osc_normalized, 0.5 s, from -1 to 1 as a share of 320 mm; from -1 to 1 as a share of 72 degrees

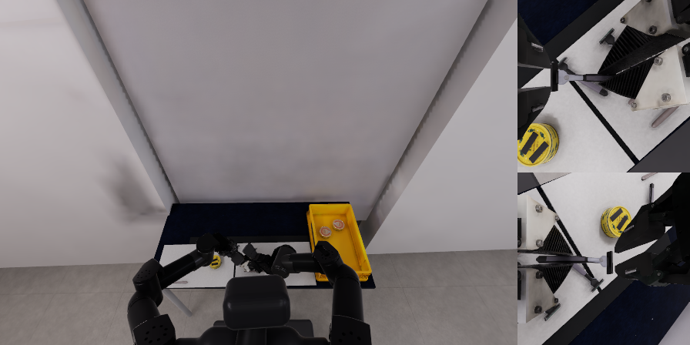R 500 100 89, 41 51 -76, 83 -55 8, 13. L 534 165 142, 29 -12 -95, -71 64 -30, 22. Camera -55 -47 1398, 69 4 -73, 2 -100 -4

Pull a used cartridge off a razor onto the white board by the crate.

[0.000, 0.000, 0.000, 0.000, 0.000, 0.000, 1.00, 0.009, -0.005, -0.037, 0.006, -0.020, -0.003, -0.44]
